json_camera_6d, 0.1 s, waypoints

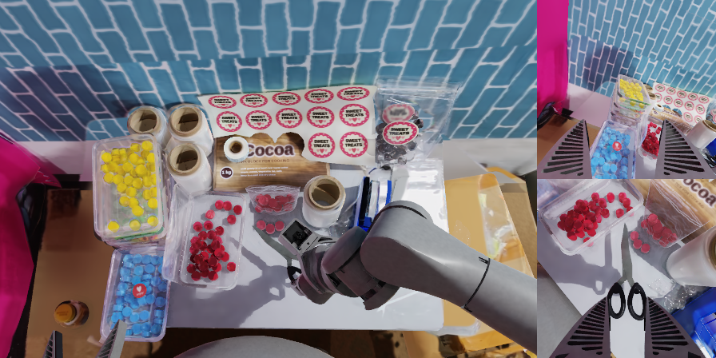R 76 179 869, -11 22 97, 68 -70 24, 58. L -292 249 723, 3 -75 66, 92 -24 -31, 119. Base. Camera 954, -4 -36 -93
{"right": {"position": [0.076, 0.179, 0.869], "rotation": [-0.726, -0.684, 0.074, 0.679, -0.695, 0.236], "gripper": 0.058}, "left": {"position": [-0.292, 0.249, 0.723], "rotation": [-0.390, -0.617, -0.684, 0.920, -0.237, -0.312], "gripper": 0.119}, "base": [0.000, 0.000, 0.000]}

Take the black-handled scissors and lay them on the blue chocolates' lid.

{"right": {"position": [0.076, 0.179, 0.869], "rotation": [-0.725, -0.685, 0.072, 0.679, -0.694, 0.238], "gripper": 0.051}, "left": {"position": [-0.292, 0.249, 0.724], "rotation": [-0.390, -0.618, -0.683, 0.920, -0.237, -0.311], "gripper": 0.119}, "base": [0.000, 0.000, 0.000]}
